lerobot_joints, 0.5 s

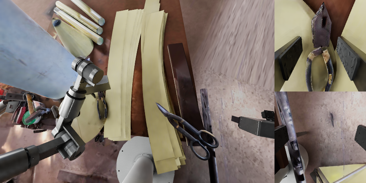R joints 120 -70 -81 -115 21 130 2, 403 -436 126, 29 -1 -96, -3 -100 0, 94. L joints -112 -106 117 -90 13 126 -49, 459 306 44, -10 21 -97, 41 -88 -23, 49. Camera 301 -65 694, 30 19 -94, 16 -98 -15
{"right_j1.pos": 119.9, "right_j2.pos": -70.3, "right_j3.pos": -81.2, "right_j4.pos": -115.2, "right_j5.pos": 21.1, "right_j6.pos": 129.8, "right_j7.pos": 2.2, "right_grip.pos": 100, "left_j1.pos": -111.7, "left_j2.pos": -105.9, "left_j3.pos": 116.5, "left_j4.pos": -89.6, "left_j5.pos": 13.4, "left_j6.pos": 126.2, "left_j7.pos": -48.7, "left_grip.pos": 52}

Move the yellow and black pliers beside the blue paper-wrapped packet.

{"right_j1.pos": 119.9, "right_j2.pos": -70.3, "right_j3.pos": -81.2, "right_j4.pos": -115.2, "right_j5.pos": 21.1, "right_j6.pos": 129.8, "right_j7.pos": 2.2, "right_grip.pos": 100, "left_j1.pos": -111.0, "left_j2.pos": -102.5, "left_j3.pos": 119.9, "left_j4.pos": -89.2, "left_j5.pos": 8.1, "left_j6.pos": 124.4, "left_j7.pos": -52.6, "left_grip.pos": 8}
